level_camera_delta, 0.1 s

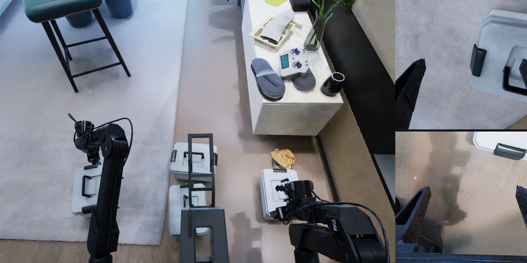R 317 949 229, -9 97 25, 99 5 16, 93. L -493 1024 519, -4 97 23, 27 23 -93, 93. Camera 1291, -1 85 53, 100 2 0

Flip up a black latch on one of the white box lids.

R500501498 L460509504499509503500
